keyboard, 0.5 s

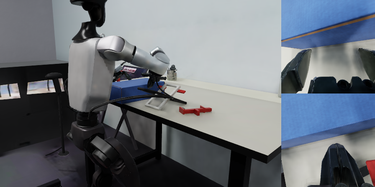R 44 245 1190, -30 82 48, 89 7 44, 0. L -82 267 1358, 68 68 -28, -70 49 -52, 70. Camera 317, 0 23 97, 100 0 0

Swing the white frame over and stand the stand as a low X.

R> a1 f15 w1
